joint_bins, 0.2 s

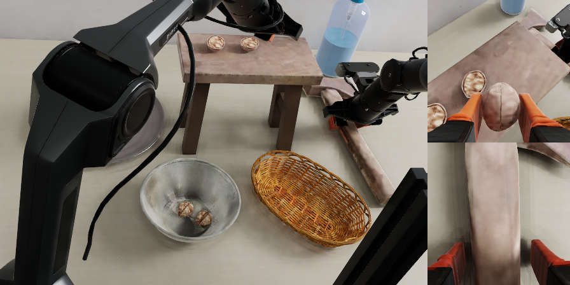R joints -7 122 -73 4 25 -4, 466 -275 16, 41 4 -91, 9 -100 0, 58. L joints -36 107 -105 -7 49 6, 412 -14 278, 53 -45 -72, -64 -77 2, 31. Camera -263 201 704, 68 -18 -71, -11 -98 14

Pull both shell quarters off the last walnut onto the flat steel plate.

128 119 130 127 135 129 148 128 129 124 128 131 127 65
